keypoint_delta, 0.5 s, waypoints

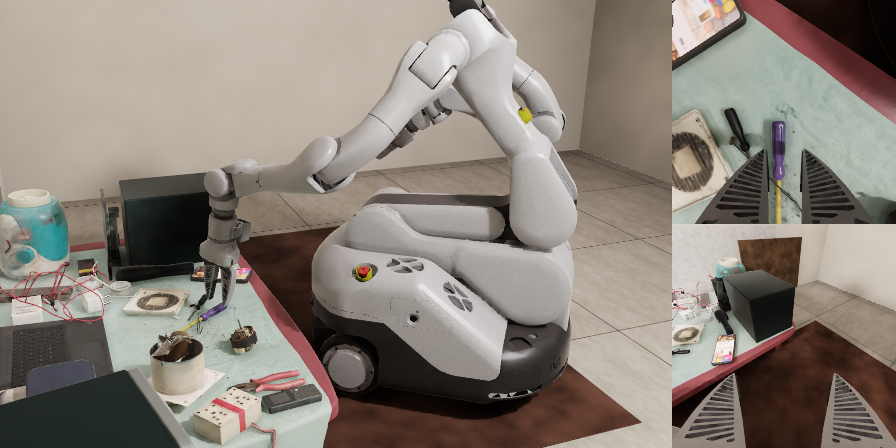R 31 618 2191, -74 62 26, 31 -3 95, 119. L -311 858 1785, -12 99 7, 83 14 -53, 43. Base. Camera 913, 0 34 94, 100 0 0

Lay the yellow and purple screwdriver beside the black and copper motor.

R500500500500499500500500500 L493503501497500503504502498 B500500500
